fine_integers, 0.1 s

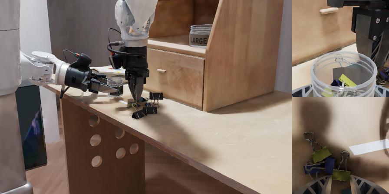R 404 -12 17, 1 2 -100, 21 98 2, 18. L 381 73 35, 69 -68 -26, -70 -71 0, 50. Camera -197 -792 323, 61 74 -29, 77 -64 -1
40395,-1155,1655,3379,31175,247,1832,38102,7290,3503,20135,-8276,15470,4961

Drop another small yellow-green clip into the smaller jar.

40470,-1193,5255,2748,31256,232,1328,38102,7304,3520,20129,-8287,15488,883
